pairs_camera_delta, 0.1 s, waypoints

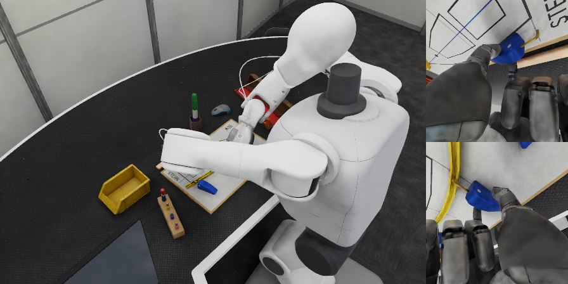R 110 68 1416, -11 61 78, 71 -50 49, 37, tips -55 -73 197, -51 -119 197, -28 -79 95, -8 -80 88, 11 -87 81. L -127 71 1413, 7 60 80, -83 -41 38, 23, tips -47 83 189, -48 117 191, -26 85 90, -5 87 85, 13 92 75. Camera 1111, 0 -69 -73

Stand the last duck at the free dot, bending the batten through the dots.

R: position x=+0 y=-28 z=-15 rotation rx=+0.1 ry=+0.0 rz=-0.1 grip=+3 thumb thumb_x=+0 thumb_y=-1 thumb_z=+0 index index_x=+0 index_y=+1 index_z=+0 | L: position x=+10 y=-13 z=-29 rotation rx=-0.1 ry=+4.0 rz=+4.2 grip=-13 index index_x=+0 index_y=+0 index_z=+0
